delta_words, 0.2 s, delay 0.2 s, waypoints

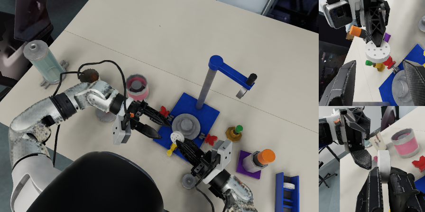R 53 563 150, -70 0 71, 62 49 61, 10. L 6 549 176, 86 26 -44, -42 86 -29, 50. Camera 697, 0 92 40, 100 0 0

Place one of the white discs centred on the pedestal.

R right 0 tipaway 0 close 7 L right 18 down 5 near 8 tipaway 1 cw 1 tipleft 1 open 1
